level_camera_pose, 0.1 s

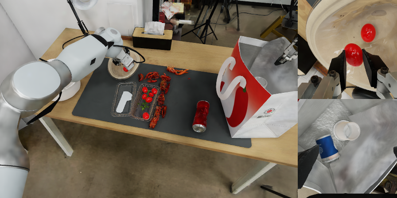R 439 416 487, 3 94 33, 67 -26 69, 98. L -126 678 745, 7 82 57, -68 46 -57, 22. Camera 753, 0 80 59, 100 0 0
R610604372503594533567474569098 L469669436507582557432546443022

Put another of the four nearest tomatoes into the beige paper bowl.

L466676441510580560429548448020
